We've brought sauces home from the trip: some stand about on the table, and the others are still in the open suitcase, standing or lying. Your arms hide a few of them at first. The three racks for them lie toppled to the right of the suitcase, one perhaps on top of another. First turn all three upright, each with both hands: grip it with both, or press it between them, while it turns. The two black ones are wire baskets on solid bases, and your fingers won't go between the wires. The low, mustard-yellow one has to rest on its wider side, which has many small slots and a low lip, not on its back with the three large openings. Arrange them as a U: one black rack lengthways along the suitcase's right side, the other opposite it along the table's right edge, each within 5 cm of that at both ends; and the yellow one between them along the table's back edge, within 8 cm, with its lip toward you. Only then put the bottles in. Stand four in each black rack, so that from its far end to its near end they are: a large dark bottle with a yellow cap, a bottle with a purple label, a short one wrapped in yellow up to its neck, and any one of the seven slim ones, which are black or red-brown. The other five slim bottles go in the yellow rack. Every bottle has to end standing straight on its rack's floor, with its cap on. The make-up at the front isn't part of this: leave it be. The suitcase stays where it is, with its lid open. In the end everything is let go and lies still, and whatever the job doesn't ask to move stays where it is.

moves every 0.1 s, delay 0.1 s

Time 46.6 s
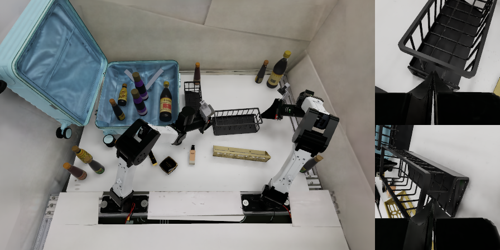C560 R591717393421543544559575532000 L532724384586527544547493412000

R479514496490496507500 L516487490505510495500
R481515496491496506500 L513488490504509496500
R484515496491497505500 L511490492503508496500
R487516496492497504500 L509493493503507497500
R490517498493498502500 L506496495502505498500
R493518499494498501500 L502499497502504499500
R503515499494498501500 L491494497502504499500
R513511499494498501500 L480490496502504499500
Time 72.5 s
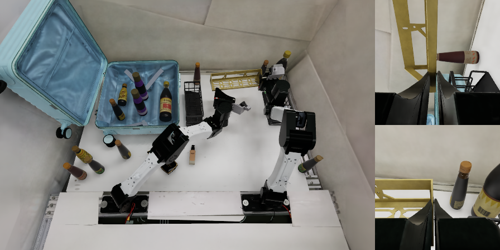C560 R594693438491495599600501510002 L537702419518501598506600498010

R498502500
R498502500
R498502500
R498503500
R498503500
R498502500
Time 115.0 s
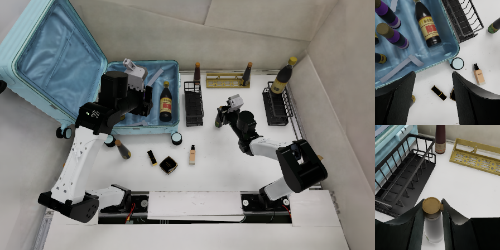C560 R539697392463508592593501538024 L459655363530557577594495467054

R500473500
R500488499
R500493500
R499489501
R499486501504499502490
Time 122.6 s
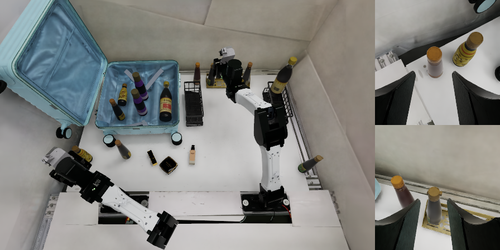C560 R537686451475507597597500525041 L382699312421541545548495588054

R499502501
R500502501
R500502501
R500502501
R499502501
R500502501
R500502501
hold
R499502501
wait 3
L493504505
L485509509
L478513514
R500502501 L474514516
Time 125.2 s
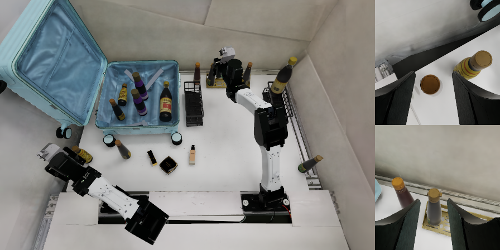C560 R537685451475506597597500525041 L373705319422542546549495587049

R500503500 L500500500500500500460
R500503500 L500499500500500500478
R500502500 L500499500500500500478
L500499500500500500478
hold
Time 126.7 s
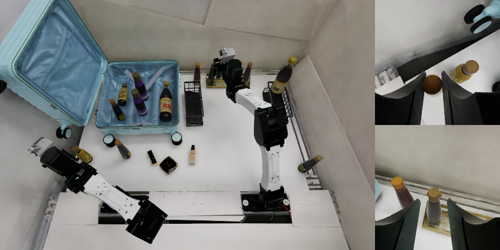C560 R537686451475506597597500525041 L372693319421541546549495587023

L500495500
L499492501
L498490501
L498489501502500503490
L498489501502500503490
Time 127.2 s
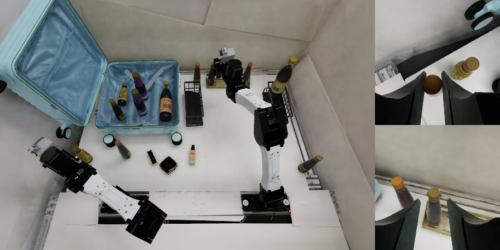C560 R537686451475506597597500525041 L373694319422544546549495587023

L508477505501503502490
L519464508501507501490
L536441513501513501490
L549429515500517500490
L559427515498519497490
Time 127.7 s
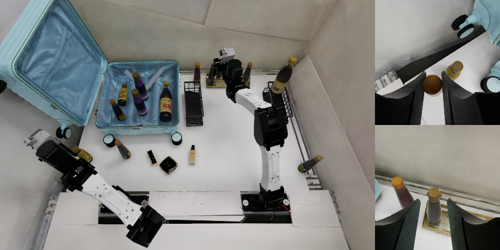C560 R537686451475506597597500525041 L378678322425538554556495583023

L562430512496518495490
L560438509493516493490
L555445507490514493490
L555454506489513494490
L555461505489512496490
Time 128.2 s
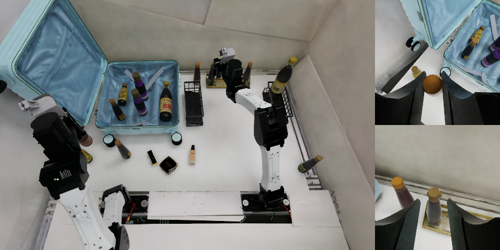C560 R537686451475506597597500525041 L405640332450533580583491555023

L563483507489513499490
L567501510490514502490
L571515514491515505490
L571516519494516507490
L574508524498519506490
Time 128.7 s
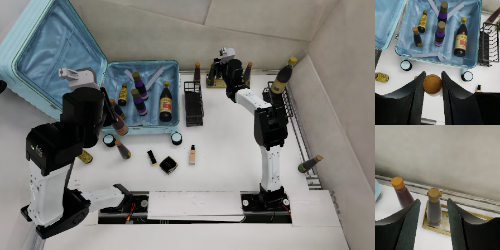C560 R537686451475506597597500525041 L441630340489542590598489517023

L582503528501524504490
L590498531503528502490
L599495531504533500490
L600505531504535500490
L600517529503536500490
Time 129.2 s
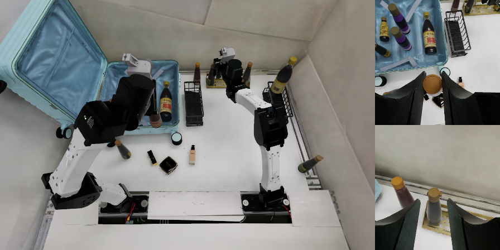C560 R537686451475506597597500525041 L473633352515544588599493487023

L587543524503533501490
L579564520503530501490
L572581518504527501490
L567578516505526497490
L566566516508525493490
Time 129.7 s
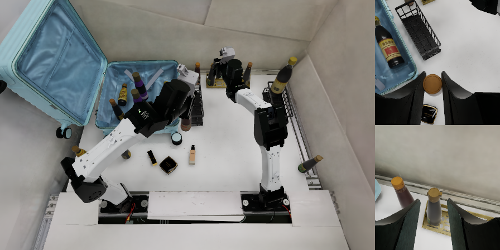C560 R537686451475506597597500525041 L501660361541551576589497454023

L567561518509525491490
L569564519509524491490
L567572518507523493490
L554559513507520495490
L543541510507517494490
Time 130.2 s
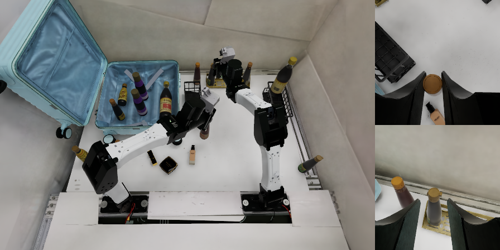C560 R537686451475506597597500525041 L523692367561549562574494433023

L526513505508512494490
L515496503508508494490
L507492501506505495490
L502496500504503498490
L499500499503502499490
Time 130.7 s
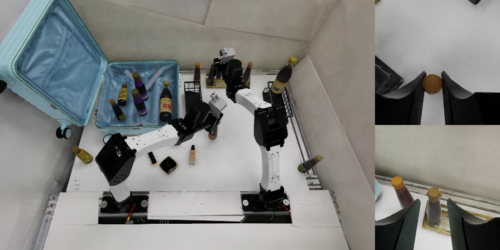C560 R537686451475507597597500525041 L532699370569543558566493425023

L498502498502502500490
L498503498
L498501498
L499497500
L499495501
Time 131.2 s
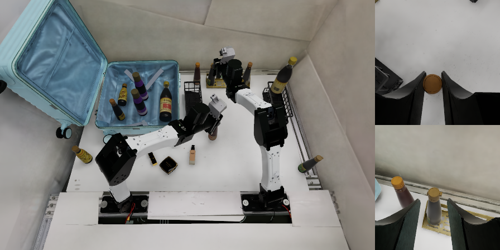C560 R537686451475507597597500525041 L532700370570543557565495424023

L499495501
L498496501
L498496500
L499496500
L499497499
L499497499
L499498499
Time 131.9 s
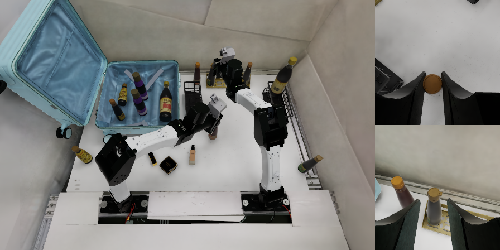C560 R537686451475507597597500525041 L532699370571542557565495424023

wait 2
L500502500
L500502500
L500502500
L500502500
L500502500
hold
L500508500499500501490
L499514500499500502490
L499520500498500503490
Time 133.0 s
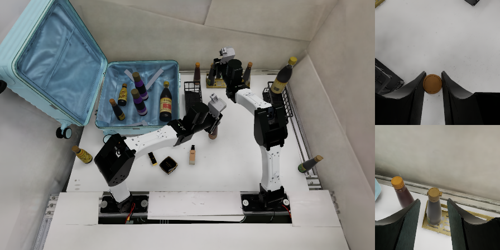C560 R537686451475507597597500525041 L532699370571542557565495424023

L500523500498500504490
L501518501498500503490
L502516502
L502515502
L502515501
L502515502
L502515502
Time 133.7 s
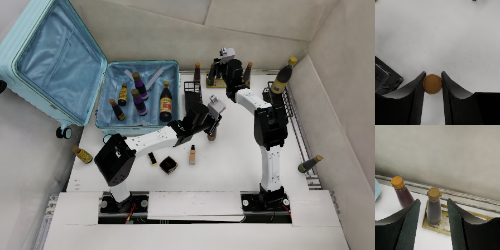C560 R537686451475507597597500525041 L531701369570543557565495424023

L502514501499500502526
L501508501500500501526
L501501501501500500524
L500502499
L498506498
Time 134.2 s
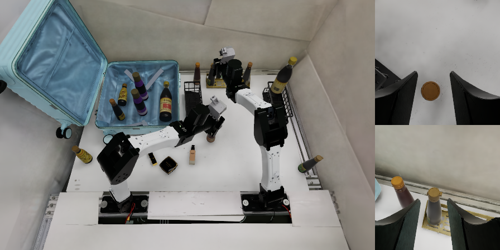C560 R537686451475507597597500525041 L532703370570543557565495424048

L497507497
L497507497
L497506497
L498506497
L493497494
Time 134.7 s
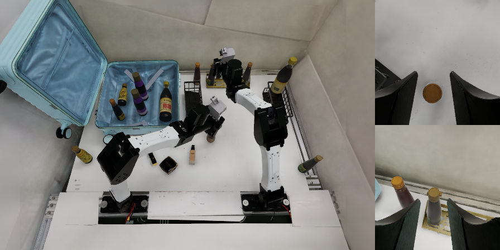C560 R537686451475507597597500525041 L532703370570543557565495424048

L488487490
R488493502500498501508 L481472484
R476485503501496501508 L475453479
R467484505501495501511 L477446481
R460483505502494502506 L479452483
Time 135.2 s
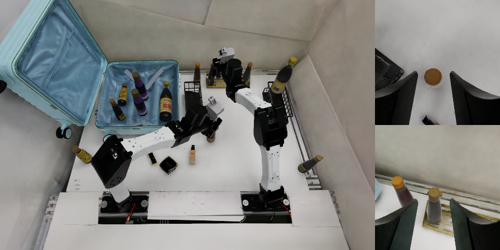C560 R536685452474507596597500526049 L527699366569546556565496424048

R460503504501494502500 L487473489
R465523503500495501500 L493489493
R472536504500496501500 L497494497
R475536506502497502500 L499491498
R476527505504497503500 L500489499
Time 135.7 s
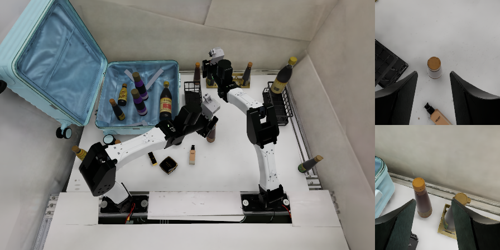C560 R524692453468509594595499532054 L523692363569547556565496424048

R476521504505497504500 L501488500
R481509502505497504500 L501487500
R486499501504498503500 L501487501
R491492500504499503500 L501487501
R493489501504499503500 L501489501
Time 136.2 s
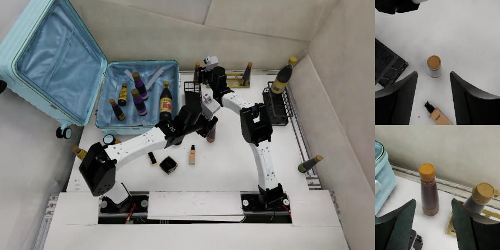C560 R520701454466509594594499534054 L523692362569547555565496424048

R493489501504499503500 L501493500
R493491500503499503500 L500497501
R493492500503499503500
R494494500502499502500
R496496500
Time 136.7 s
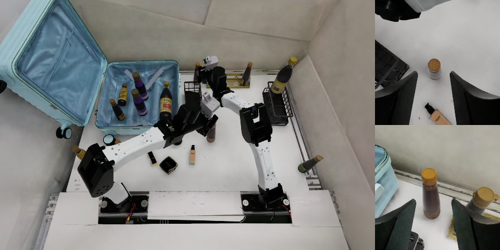C560 R519699454466505594594500535054 L523689362569545556565495424048

R499498501
hold
hold
hold
hold
hold
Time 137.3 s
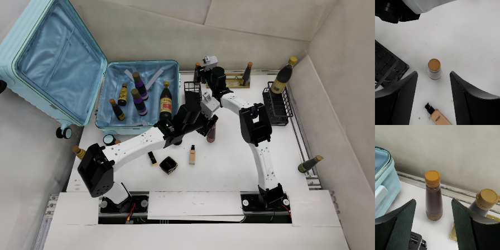C560 R518699454465504594594501535054 L523689362569545556565495424048

hold
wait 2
R501502500
R501502500
R498503509
R494504518
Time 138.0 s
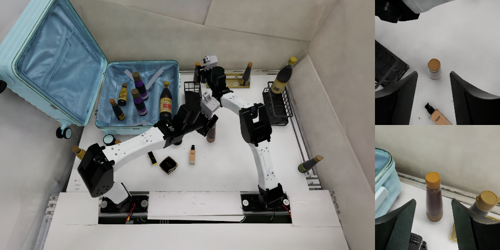C560 R517698454465504594594501535054 L523689362569545556565495424048

R490506526
R488512528
R490515524496500499500
R492516520495500498500
R497515510494500498500
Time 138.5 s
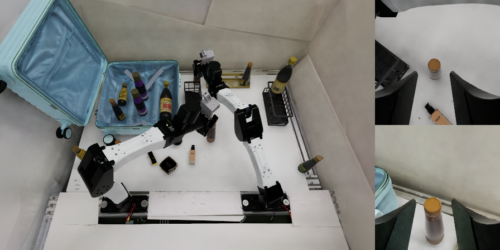C560 R513697465465499594594501535054 L523689362569545556565496424048

R499512503495500498500
R500510498495500498500
R500505498497500499500
R501503499
R501502499
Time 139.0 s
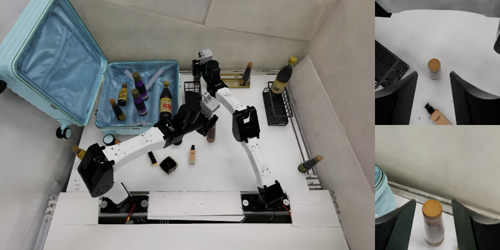C560 R512700467465503594594501535054 L523689362569545556565496424048

R501501499499501500460
R500500499499500500460
R500499499499500500460
R501499500500501500477
R500499499500500500477
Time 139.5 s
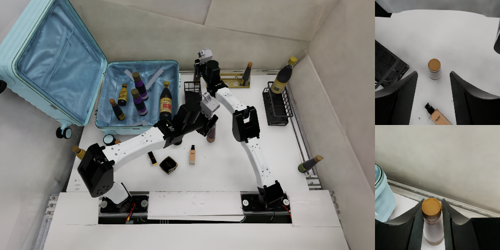C560 R512701467465504594594501535024 L523689362569545556565496424048

R501499500500500500477
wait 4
R501484496
R502468493
R503456490
R505444489
R504444491503500501490
R502445495507500503490
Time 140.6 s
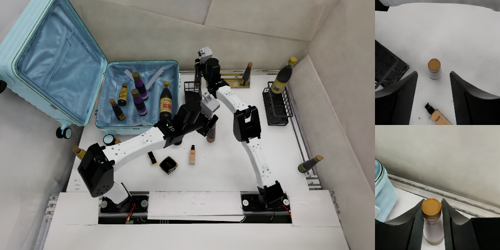C560 R513700465465512593594501535024 L523689363569545556565496424048

R501447497509500503490
R500449499510500504490
R500448499511500504490
R500447500511500504490
R500448500511500504490
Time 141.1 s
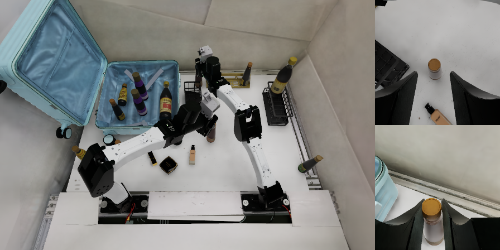C560 R513699464465515593594501535024 L523689363569545556565496424048

R500455501510500504490
R503456497508501503490
R506460494505501502490
R517458483
R526456474499503500490
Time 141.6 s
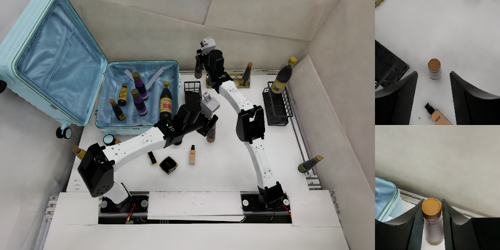C560 R514680462465503594594501535024 L523689363569545556565496424048

R539466461497504499490
R551474456497506499490
R555500462496507498490
R553517475496507498490
R545548497495507498490
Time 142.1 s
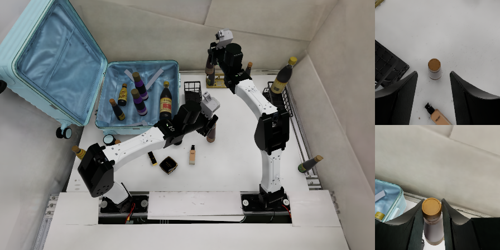C560 R530657445469499595595501531024 L523689363569545556565496424048

R538576512493507498490
R534596525492507498490
R532604531493507498490
R524595531494505498490
R518589526493504498490
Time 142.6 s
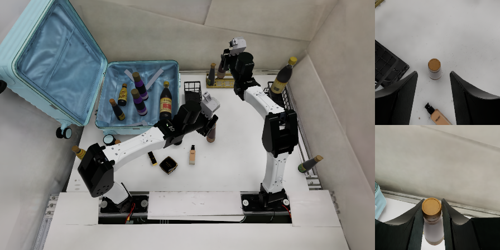C560 R545668447478497598598501522024 L523689363569545556565496424048

R510572516492502498490
R504554510494501499490
R501545507494501499490
R501547506493501498490
R501551506491501498490
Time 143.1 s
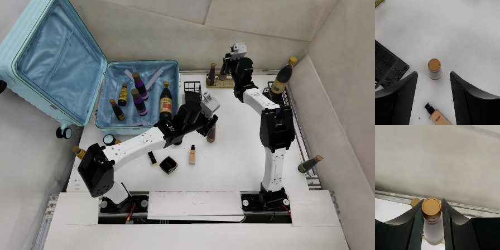C560 R548676451481496598598501519024 L523689363569545556565496424048

R501552505491500498490
R501551505491500498490
R501545503492500498490
R501530502494500499490
R502509501
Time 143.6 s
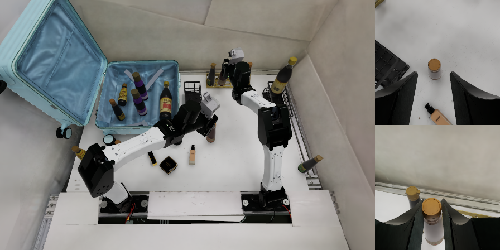C560 R548688452481503598598501519024 L523689363569545556565496424048

R502494500
R501490500
R500490500
R499491499
R499491499
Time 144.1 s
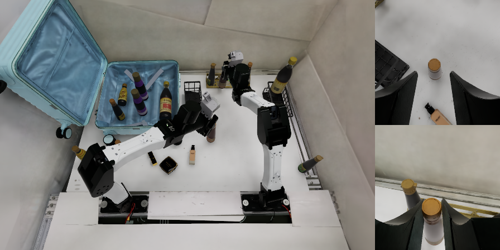C560 R549691452481505598598501519024 L523689363569545556565496424048

R499491499
R499491499
R499491499
R499491500
R499491500
R499492500
R499491500
R499491500
R500491500
R499493500
R500497500
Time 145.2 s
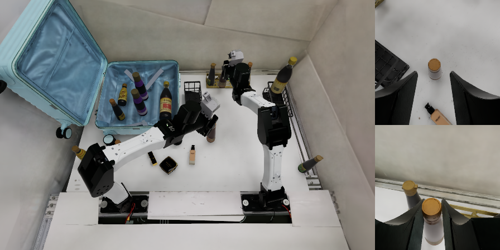C560 R549690452481505598598501519024 L523689363569545556565496424048

hold
R500503500
R499503500
R497505510 L487494500499497501500
R496507520 L474487500498494501500
R494510530500500499490 L449474500497488502500
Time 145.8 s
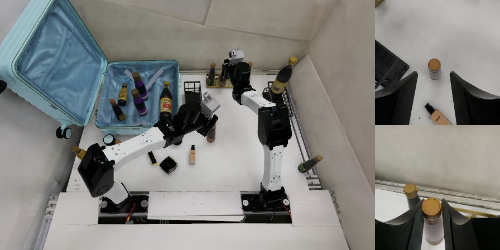C560 R549686453481503598598501519024 L522689362569546556565496424048

R493526536 L426459501497483502500
R494554529493500497490 L411448501496479501500
R496571520489501497490 L407448499495478502500
R498575510489501497490 L407456496493478504505
R499567506491501497490 L408467493490478506505
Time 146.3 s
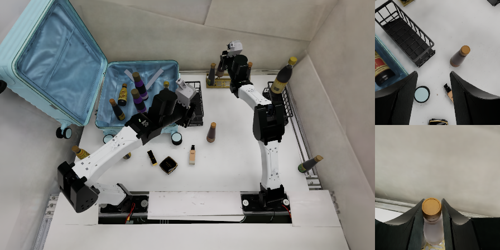C560 R546684462481497598598501519024 L497671365556545569579495439048

R500551504494501498490 L409474491488479507506
R501542503495500498490 L410475489488480507500
R501539503496500498490 L426482487489484506500
R501539502495500498490 L443489484490489504500
R500540502495501498490 L470501482491497504500
